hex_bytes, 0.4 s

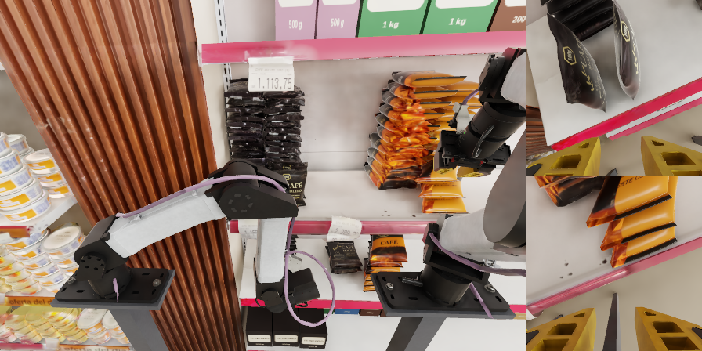R 398 253 429, 19 87 46, 92 0 -39, 26. L 35 646 437, 14 72 68, 90 19 -38, 26. Camera 801, -2 50 86, 100 4 0

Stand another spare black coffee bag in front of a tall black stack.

800800800800800800BA4910813A1D83E7A0892A63
